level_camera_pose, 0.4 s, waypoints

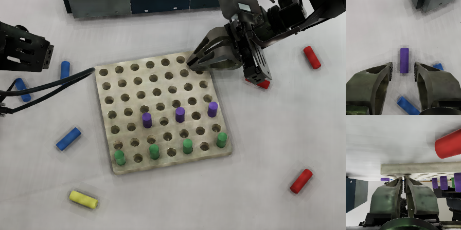R 37 674 403, -82 55 -16, 18 -3 -98, 2. L -231 672 428, 16 88 46, 95 0 -32, 31. Camera 702, 0 91 42, 100 0 0
R509669351418555484518497402002 L442668357516588546595500468031

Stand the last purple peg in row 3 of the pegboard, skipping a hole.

R509672349420558483519497402001 L442672357516588545594500465031
